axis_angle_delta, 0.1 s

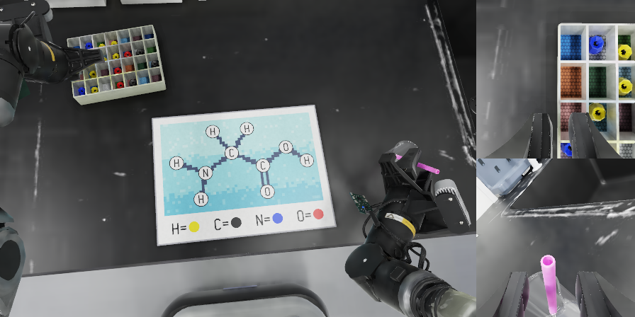R 334 -290 75, 72 -62 -30, -67 -54 -50, 31. L 567 308 55, 40 5 -92, 13 -99 0, 11. Camera 218 48 632, 27 -6 -96, -9 -100 4

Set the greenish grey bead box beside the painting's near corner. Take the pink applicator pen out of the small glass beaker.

right position: 0.3 0.1 0.1; rotation: 0.85 -0.40 -0.33 1.6; gripper: 3.2
left position: -0.1 0.1 -0.2; rotation: 0.78 0.48 0.41 0.5; gripper: 1.1
